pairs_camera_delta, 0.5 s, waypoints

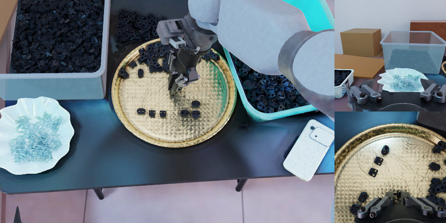R 11 -53 1019, -27 51 82, -38 -84 40, 14. L -318 183 766, -12 -76 64, 99 -13 4, 90. Camera 915, 0 -43 -90

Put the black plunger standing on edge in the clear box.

R: position x=-32 y=-40 z=-66 rotation rx=+5.4 ry=-0.5 rz=+5.1 grip=-14
